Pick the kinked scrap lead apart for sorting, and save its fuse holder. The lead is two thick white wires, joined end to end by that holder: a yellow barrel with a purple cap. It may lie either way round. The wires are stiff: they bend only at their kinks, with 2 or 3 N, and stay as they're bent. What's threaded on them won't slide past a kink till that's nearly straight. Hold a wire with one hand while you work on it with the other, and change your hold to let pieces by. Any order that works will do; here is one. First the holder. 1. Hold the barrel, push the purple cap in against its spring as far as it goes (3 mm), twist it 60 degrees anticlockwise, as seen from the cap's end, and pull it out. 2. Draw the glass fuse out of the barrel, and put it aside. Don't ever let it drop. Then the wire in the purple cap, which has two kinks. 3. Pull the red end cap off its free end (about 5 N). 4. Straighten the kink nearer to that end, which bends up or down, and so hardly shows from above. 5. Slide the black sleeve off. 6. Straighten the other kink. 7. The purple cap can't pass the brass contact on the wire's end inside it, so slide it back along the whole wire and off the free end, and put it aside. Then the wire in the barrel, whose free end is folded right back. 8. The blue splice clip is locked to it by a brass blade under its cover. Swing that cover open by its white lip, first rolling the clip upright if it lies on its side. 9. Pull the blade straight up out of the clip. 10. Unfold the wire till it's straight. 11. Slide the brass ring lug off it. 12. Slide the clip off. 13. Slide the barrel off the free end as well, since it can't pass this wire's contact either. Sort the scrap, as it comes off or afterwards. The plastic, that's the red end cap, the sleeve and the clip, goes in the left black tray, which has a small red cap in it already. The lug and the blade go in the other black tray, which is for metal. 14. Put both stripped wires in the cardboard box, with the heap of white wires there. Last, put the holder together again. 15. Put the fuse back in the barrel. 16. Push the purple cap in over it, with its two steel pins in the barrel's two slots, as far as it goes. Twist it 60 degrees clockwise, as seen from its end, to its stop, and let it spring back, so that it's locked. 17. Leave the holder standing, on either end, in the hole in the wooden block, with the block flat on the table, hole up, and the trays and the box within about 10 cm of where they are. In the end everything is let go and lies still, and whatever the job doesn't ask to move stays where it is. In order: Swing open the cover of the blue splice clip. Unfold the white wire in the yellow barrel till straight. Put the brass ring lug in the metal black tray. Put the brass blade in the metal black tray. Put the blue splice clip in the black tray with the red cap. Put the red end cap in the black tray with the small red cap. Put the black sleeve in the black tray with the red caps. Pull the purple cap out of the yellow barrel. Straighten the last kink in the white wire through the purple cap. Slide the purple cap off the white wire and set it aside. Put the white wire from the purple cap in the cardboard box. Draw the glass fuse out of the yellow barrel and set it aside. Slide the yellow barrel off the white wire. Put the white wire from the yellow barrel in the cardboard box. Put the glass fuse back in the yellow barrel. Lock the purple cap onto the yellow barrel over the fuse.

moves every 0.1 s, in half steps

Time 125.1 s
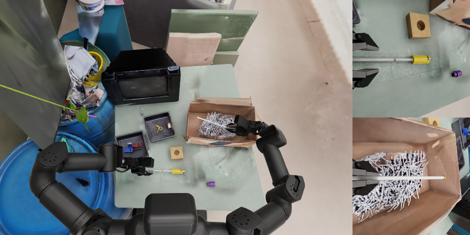C568 R577810361440575527530490595008e608743264 L471817304555584498495501400035e384709284

R504524499
R506520500
R506516500
R504514499
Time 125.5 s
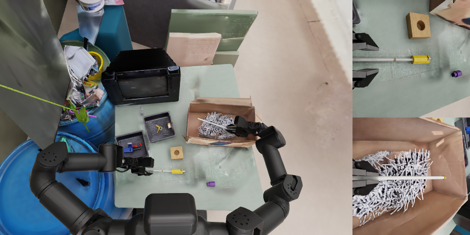C568 R578813361440575527530490595008e606745265 L471817304555584498495501400035e384709284

R504512499
R504514499
R504512499
R503506499
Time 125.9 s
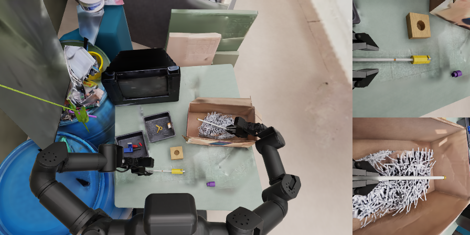C568 R578816361440575527531490595008e605745265 L471817304555584498495501400035e384709284

hold
hold
hold
R503500499500500500523
R503500499500500500523
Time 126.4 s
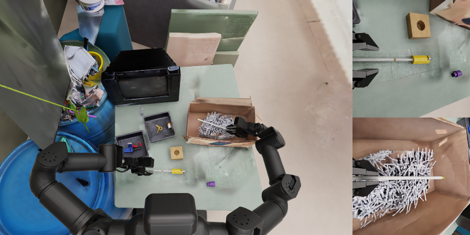C568 R578816361440575527530490595018e605745265 L471817304555584498495501400035e384709284

R503500499500500500518
R503500499500500500505
R500500500
hold
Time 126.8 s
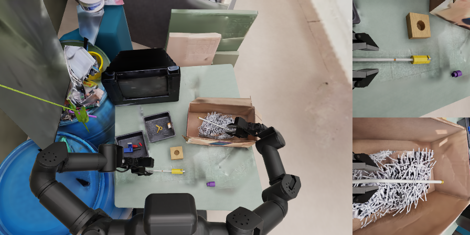C568 R578816361440575527530490595029e606745265 L471817304555584498495501400035e384709284

hold
R485476495
R470452488
R460436486
R458438486
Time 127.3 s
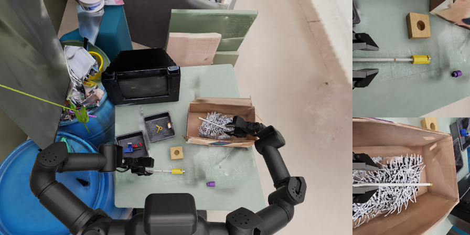C568 R573807359440575527531491595029e610742261 L471817304555584498495501400035e384709284

R456442485
R455444483502502501500
R451450477500504500500
R448454474501504498500
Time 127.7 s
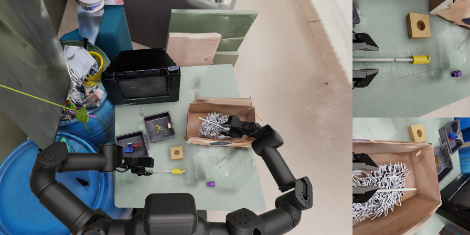C568 R564797355441575529534491594029e615737257 L471817304555584498495501400035e384709284

R443464470501506498500
R440470467499510497500
R437480462499510497500
R436482463499510497500
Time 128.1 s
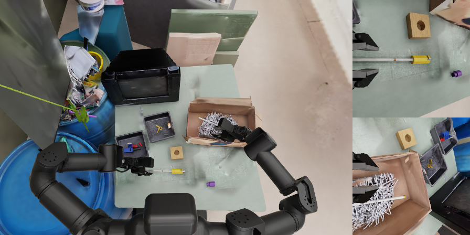C568 R553792348445577533541491591029e616736254 L471817304555584498495501400035e384709284

R438488460499512497500e494518494
R435488461499512496500e488526498
R433494456499508497500
R435496456499506496500
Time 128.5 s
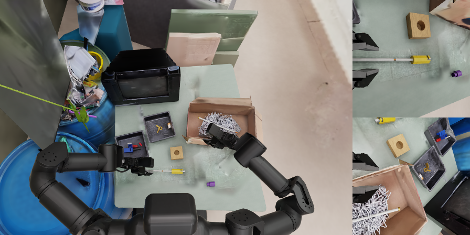C568 R541791340451579537549490587029e614740254 L471817304555584498495501400035e384709284

R442504455496504492500
R440508452496498492500
R447516452495494490500
R450524447494490487500
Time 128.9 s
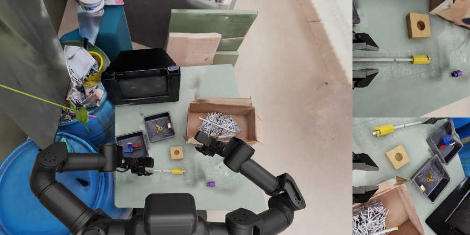C568 R531794330457584533547490587029e610745258 L471817304555584498495501400035e384709284

R457530447492484487500
R462534449493480485500
R469540449491478482500
R472542446491474484500
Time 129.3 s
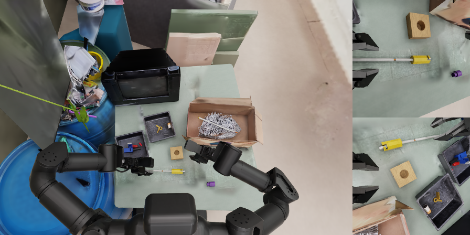C568 R525802320463590522534491594029e606746263 L471817304555584498495501400035e384709284

R478546448489474482500
R480548449489474482500
R485528470495484490500e490482530
R491524476495486490500e490482528
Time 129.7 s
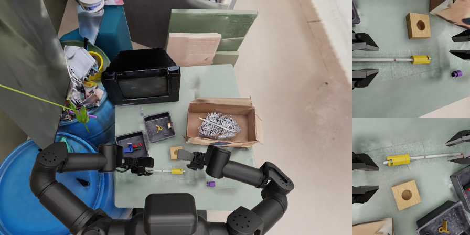C568 R521810311470595511519494598029e603744269 L471817304555584498495501400035e384709284

R493526478496484488500
R487528470493482489500
R494516481496490492500
R496512488498492493500
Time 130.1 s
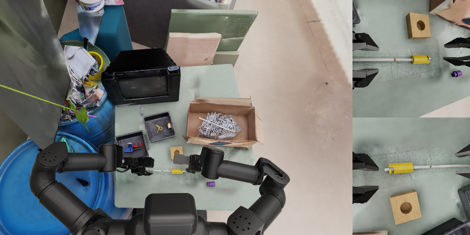C568 R520814307475597505510497599029e600743274 L471817304555584498495501400035e384709284

R494514487498492495500
R493516485498492495500
R496512488498494495500e491488520
R496510488498494495500e491484520
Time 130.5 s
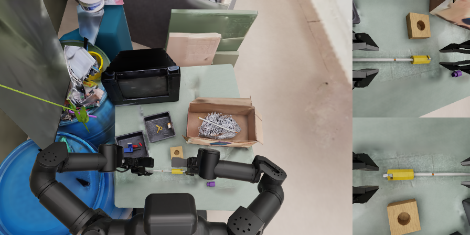C568 R519817303478598502505499600029e598742277 L471817304555584498495501400035e384709284

R497508497499494496500
R494510492499494497500
R494510492499494497500
R496506494
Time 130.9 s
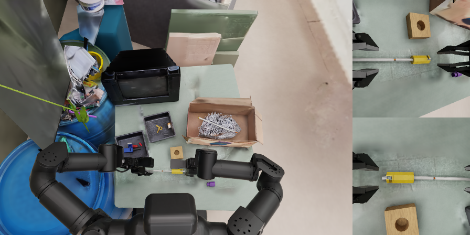C568 R518819302480598500501500600029e597741279 L471817304555584498495501400035e384709284

hold
hold
hold
R497516501500500500492 L500514500
R497528501500500500492 L498528499
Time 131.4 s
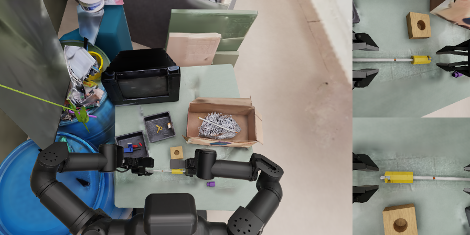C568 R518821302480598500501500600025e596741279 L471818304555584498495501400035e384710285

R499532497501500498494 L498532499
R499520497 L498520499
R495516496 L500516500
R494514500 L502514501
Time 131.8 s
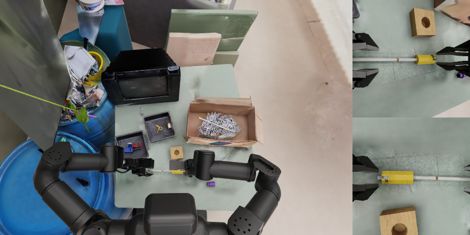C568 R517825302481598501501499600022e595743279 L471823304555584498495501400035e386713286

R494514498 L500514500
R494512498e495494509 L500512500
R494512498e494494511 L499514502
R495510502 L500514500
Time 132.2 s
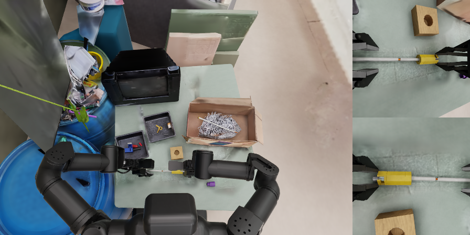C568 R516827302481598501501499600022e594743280 L470825304555584498495501400035e387714287

R496510501 L499512502
R496506499 L502506501
hold
hold
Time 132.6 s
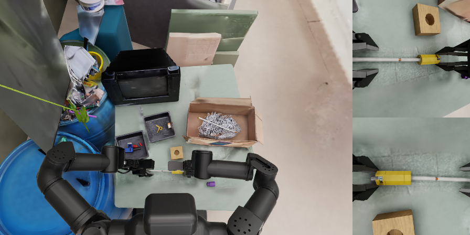C568 R516828302481598501501500600022e593743280 L471827304555584498495501400035e387715287

hold
hold
hold
hold
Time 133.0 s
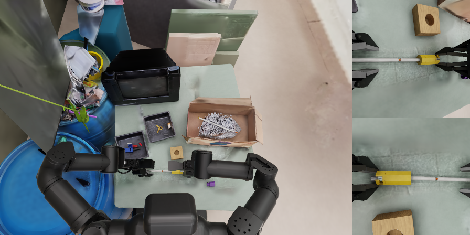C568 R516828302481598501501500600022e593743280 L471827304555584498495501400035e387715287

hold
hold
R500500500500500500478 L498500499499500502464
R498500499500500500478 L496500501499500502464
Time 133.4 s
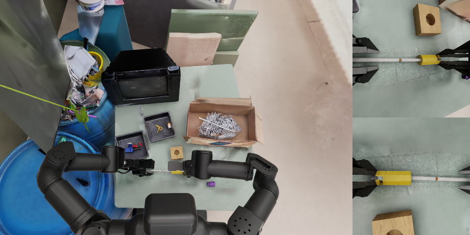C568 R516828302481598501501499600011e593743280 L470827304554584498495501400016e387715287

R498500499500500500488 L500498500498500499477
R500500500500500500490 L500498500498500499493
R519500500499500502490 L500498500500500500493
R538500500497500501490 L500500500500500500493
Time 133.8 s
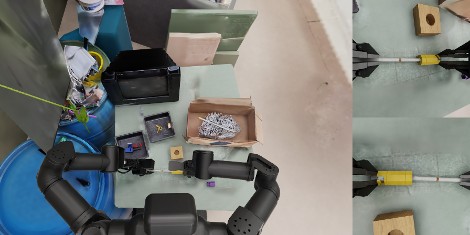C568 R517828302480598500501500600011e595742279 L470826304554584498495500400008e387715287

R534500499
R528500499
R528500499
R534500501
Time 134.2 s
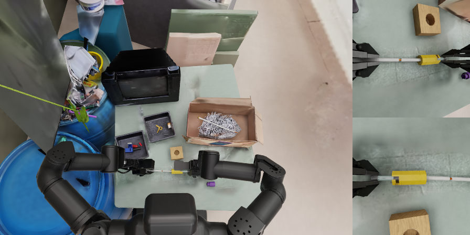C568 R524828302480598500501501600011e600739277 L470826304554584498495500400008e387715287

R520498498
R515496499
R513492498
R515492501
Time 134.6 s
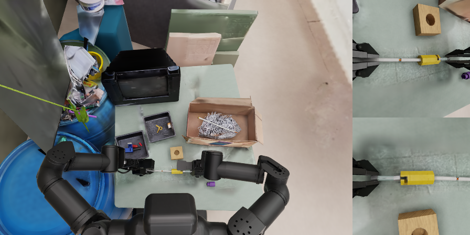C568 R527828302481598500501501600011e602737275 L470827304554584498495500400008e387715287

R511492499
R511492499
R513492500
R511494499
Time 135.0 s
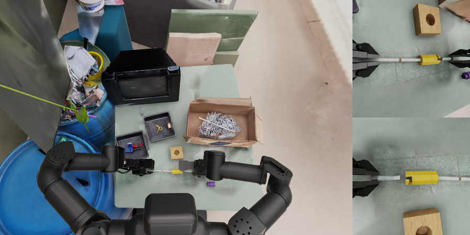C568 R529827302481598500501501600011e604736274 L470827304554584498495500400008e387715287

R504496499
hold
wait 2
R521500518501498496490
R542502538500496494490
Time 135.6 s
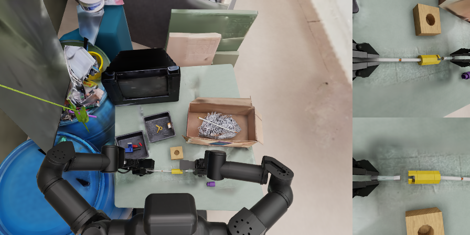C568 R532826304482598499499501600011e605734274 L470827304554584498495500400008e387715287

R553502548501498492490
R549502542502498494490
R536502531501498496490
R531502526499498496490
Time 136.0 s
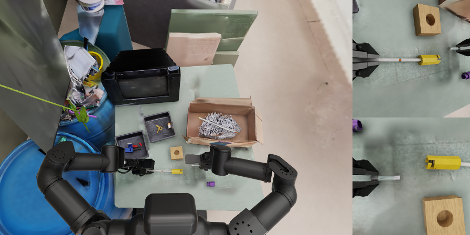C568 R540827311485599499497501600011e607730275 L470827304554584498495500400008e387715287

R524500521
R523502520501500496490
R520502515
R514502513
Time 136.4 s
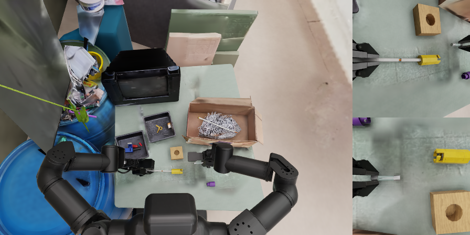C568 R543827314487599499496500600011e607729275 L470827304554584498495500400008e387715287

R513502511499500497490
R512506508
R504512506
R503514503
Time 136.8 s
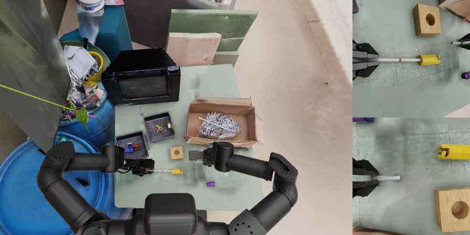C568 R545828316488599499496501600011e607728275 L470827304554584498495500400008e387715287

R502510501
R502504501
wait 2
R502502501500500500532 L499496497499498502493
R502502501500500500532 L499494496501496504493
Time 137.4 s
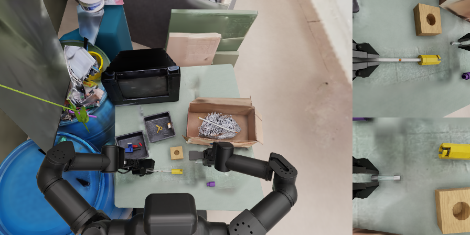C568 R545829316488599498496501600024e607729275 L470826304553585498496500400008e387715287

R502502501501500498526 L501492496501496504493
R500502500501500498508 L501492496501496504493
R494476498501500503500 L501492496501496504493
R491448497501500504500 L503492497501496504493
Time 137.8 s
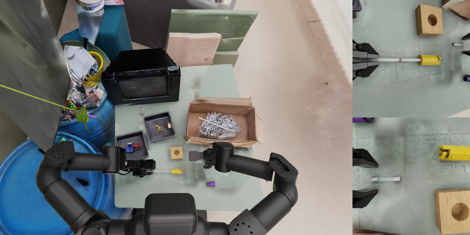C568 R545827315487599498496501600041e607728275 L470825303550586499500499400008e387714287

R468452493501500515500 L503494499
R445470488502500526500 L502496501
R438488479498502529500
R436494478498502529500
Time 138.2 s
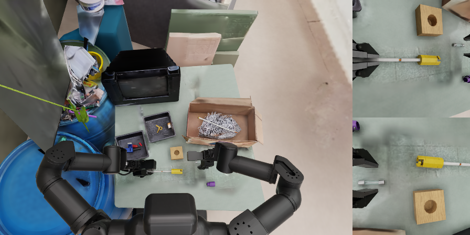C568 R534821312470595499497500600041e610728271 L470825303550587500500500400008e387713287

R436494478498502529500
R436496476498502529500
R436494476500502530500
R438496477498502529500
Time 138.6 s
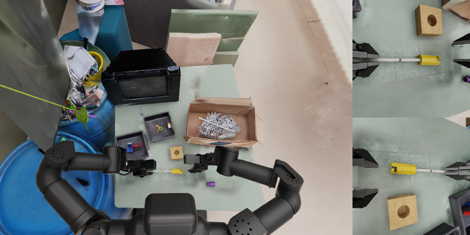C568 R520820308450587499498500600041e611732268 L470825303550587500500500400008e387713287

R440496477499502527500e499534478
R439498479499502527500e496536480
R461500484498502518500
R470504488497502514500
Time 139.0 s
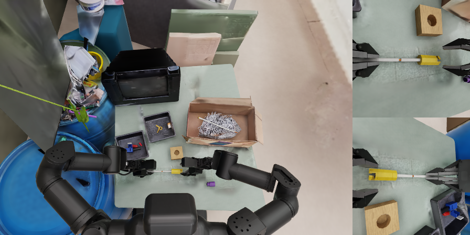C568 R510819304437578499499500600041e610737265 L470825303550587500500500400008e387713287

R463504490500502517500
R462506487499500516500
R480506491499500510500
R491514497
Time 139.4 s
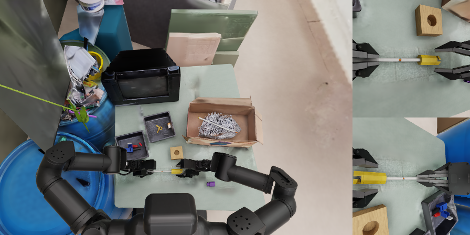C568 R505821302430571499499500600041e609740264 L470825303550587500500500400008e387713287

R496520501
R496520499
R496516499
R496514499
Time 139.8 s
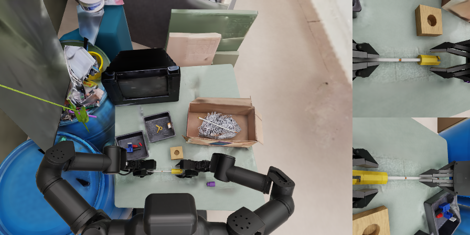C568 R504824302430571500499500600041e608742264 L470825303550587500500500400008e387713287

R496512499499500502500
R496514499
R499514497
R499508497
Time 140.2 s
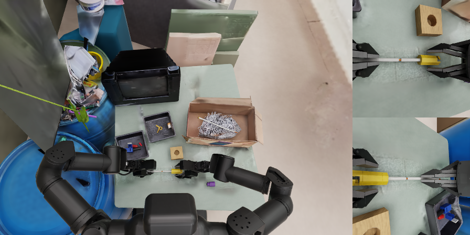C568 R504826302429571499500500600041e607744264 L470825303550587500500500400008e387713287

hold
hold
hold
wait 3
R499500502501504503460 L501498504499504502493
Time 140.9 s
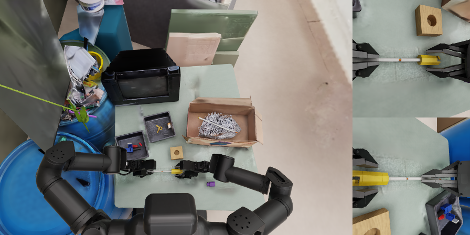C568 R503827302429570500500500600035e607744264 L470825303550587500500500400008e387713287

R499500502501506504460 L500494506501506503493
R500500500499504504471 L501496509
R502502501499502502475
R502502501500502500475 L513500500
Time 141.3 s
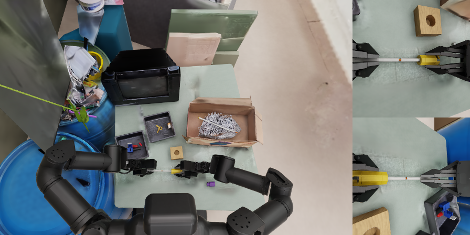C568 R503826302428569501502500600026e607744263 L471824304549587499498500400008e388712288

R502502501500502500475 L523500500
L532500500
L532502498
L540502499
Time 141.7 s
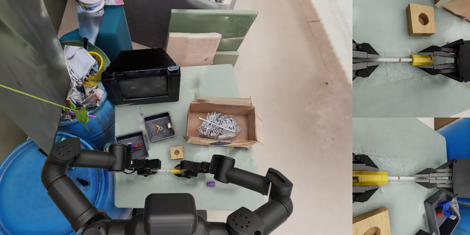C568 R503826302427569502502500600026e607744263 L477824303549587499498501400008e392713292

L549504498
L552504497
L546502497
L537502498
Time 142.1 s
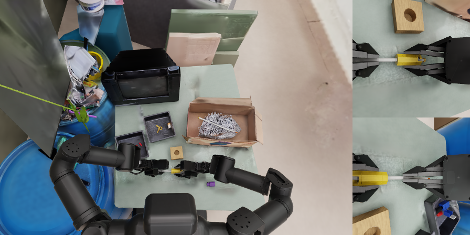C568 R503826302427569502502500600026e607744263 L486824303549587499498501400008e399715296

L522502499
L517502500
L517502500
L520502498
